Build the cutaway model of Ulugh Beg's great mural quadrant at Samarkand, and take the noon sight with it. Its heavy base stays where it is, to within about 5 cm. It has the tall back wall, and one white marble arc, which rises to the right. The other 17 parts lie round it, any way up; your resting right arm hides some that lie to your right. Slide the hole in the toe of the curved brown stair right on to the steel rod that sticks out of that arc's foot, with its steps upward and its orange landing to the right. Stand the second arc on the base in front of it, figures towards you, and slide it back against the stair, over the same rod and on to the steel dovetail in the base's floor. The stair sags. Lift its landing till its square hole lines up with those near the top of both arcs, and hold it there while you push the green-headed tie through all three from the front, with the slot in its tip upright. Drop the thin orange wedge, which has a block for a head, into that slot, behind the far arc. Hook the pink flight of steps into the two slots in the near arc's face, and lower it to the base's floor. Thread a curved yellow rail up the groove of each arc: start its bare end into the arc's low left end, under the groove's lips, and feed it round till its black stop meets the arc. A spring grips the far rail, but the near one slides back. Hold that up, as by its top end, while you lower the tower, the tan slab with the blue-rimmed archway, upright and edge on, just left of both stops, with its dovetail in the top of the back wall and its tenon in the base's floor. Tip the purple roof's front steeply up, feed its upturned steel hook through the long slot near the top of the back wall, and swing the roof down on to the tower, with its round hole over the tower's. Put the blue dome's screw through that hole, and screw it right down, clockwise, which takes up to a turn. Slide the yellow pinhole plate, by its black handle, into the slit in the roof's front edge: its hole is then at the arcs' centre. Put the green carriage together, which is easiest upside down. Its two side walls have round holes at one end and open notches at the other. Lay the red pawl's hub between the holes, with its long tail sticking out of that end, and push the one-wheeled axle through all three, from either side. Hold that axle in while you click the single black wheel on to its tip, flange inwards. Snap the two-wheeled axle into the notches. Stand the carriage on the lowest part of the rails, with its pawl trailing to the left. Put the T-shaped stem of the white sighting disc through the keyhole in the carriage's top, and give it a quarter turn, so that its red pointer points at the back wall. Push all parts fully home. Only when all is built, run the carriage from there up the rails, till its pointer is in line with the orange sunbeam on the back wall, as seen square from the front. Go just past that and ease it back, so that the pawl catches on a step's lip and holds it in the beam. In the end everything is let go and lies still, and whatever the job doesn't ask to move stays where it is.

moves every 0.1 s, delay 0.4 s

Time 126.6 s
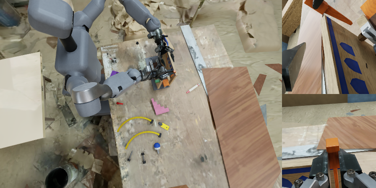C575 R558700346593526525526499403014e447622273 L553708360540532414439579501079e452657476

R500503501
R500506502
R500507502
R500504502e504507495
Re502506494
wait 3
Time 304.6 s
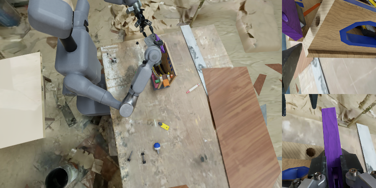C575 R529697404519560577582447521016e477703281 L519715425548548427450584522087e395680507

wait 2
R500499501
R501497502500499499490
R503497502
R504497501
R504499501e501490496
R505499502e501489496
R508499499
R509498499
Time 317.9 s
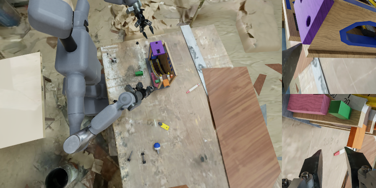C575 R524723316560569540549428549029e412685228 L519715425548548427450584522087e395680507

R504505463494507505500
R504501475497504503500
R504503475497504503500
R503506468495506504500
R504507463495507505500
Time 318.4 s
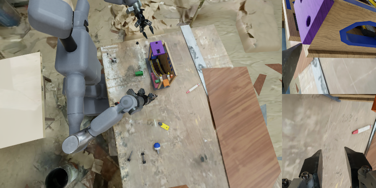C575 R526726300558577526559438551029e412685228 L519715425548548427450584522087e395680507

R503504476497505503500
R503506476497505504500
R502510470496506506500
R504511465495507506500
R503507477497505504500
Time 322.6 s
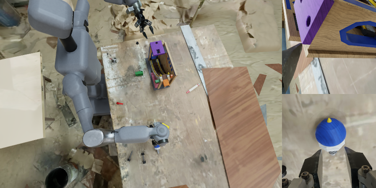C575 R530752219505594466598501519029e434679235 L519715425548548427450584522087e395680507

R493519497504503485507
R494519497504503487500
R494515497503502493500
R496512497
R501510498
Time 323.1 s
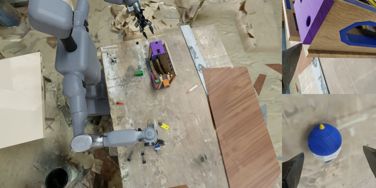C575 R531759218532591472595470511074e420682229 L519715425548548427450584522087e395680507

R502510497
R502509498
R502508498
R502508498
R502508498
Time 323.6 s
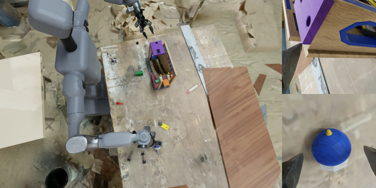C575 R530765216537589474593464508075e414682228 L519715425548548427450584522087e395680507

R501506499
R500503500
hold
hold
hold
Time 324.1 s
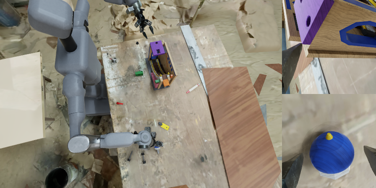C575 R532768215537589474593464508075e416683228 L519715425548548427450584522087e395680507

R500501500500500500460
R500500500500500500460
R500500500500500500460
R500500500500500500460
R500500500500500500460
R500500500500500500460
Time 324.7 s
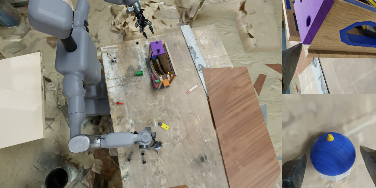C575 R532769215537589474593464508051e416683228 L519715425548548427450584522087e395680507

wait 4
R500493500 L489501511499500504500
R500486501 L478501521497500508500
R502480501 L476499529497498510500
R502486500 L487499518499499506500
R506485511501498498490 L498498507
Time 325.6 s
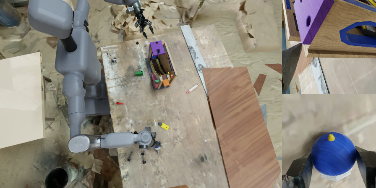C575 R531768215536589474593465508051e416683228 L517716426546549426448582522087e394680507

R509481522502497498490 L501498501
R512478526502497498490
R512479528502497498490
R512479531503496497490
R512478533504495497490
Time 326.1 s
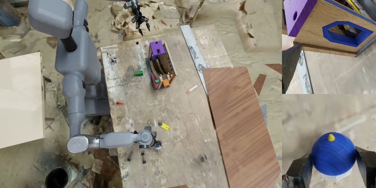C575 R533761219538589476593463510051e416682228 L511716433543552426441578520087e389681507

R508485521502497498490
R508485521502497498490
R507483527502497499490
R510478533503496498490
R507484523502497498490
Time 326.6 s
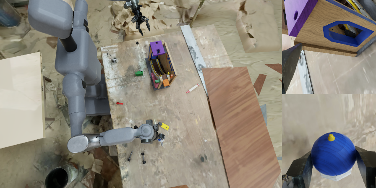C575 R538753232542589482591460514051e418682229 L511716433543552426441578520087e389681507

R505484521502497499490
R505482527503496499490
R508477535504495498490
R505484523502497498490
R504485522502497499490
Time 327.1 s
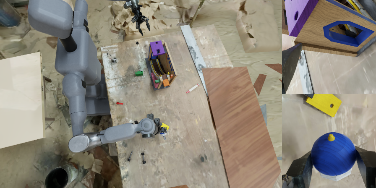C575 R540747243543589488590459516051e420681229 L511716433543551426441578520087e389681507

R503483527503496499490
R505478534503494498490
R503485522502496499490
R502486523503497499490
R501483528503496500490
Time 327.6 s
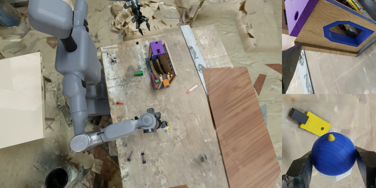C575 R542739257545589496588456520051e423680230 L511716433543551426441578520087e389681507

R502479535504495499490
R502485524503496499490e507502502
R500487522502496499490
R499486528503496500490
R499483536505495500490
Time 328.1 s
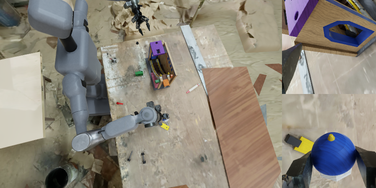C575 R543732271546589504586454524051e427679231 L511716433543551426441578520087e389681507

R501487523503496500490
R500487522503496500490
R499485529504496501490
R499482535505495500490
R500487523503497500490
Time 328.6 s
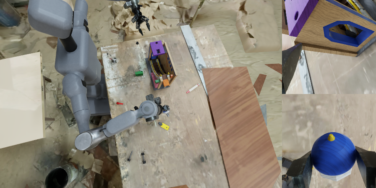C575 R542726283545588512584453527051e431679233 L511716433543551426441578520087e389681507

R499489522503497501490
R498487530505496501490
R499484536506495501490
R500488522504497501490
R500489522504497501490e508491505
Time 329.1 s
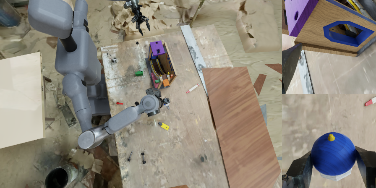C575 R541721296542588521583453529051e435678235 L511716433543551426441578520087e389681507

R498488528506497502490e509490506
R499486535506496502490
R500491522503497501490
R500491522504497501490
R498488529506497503490
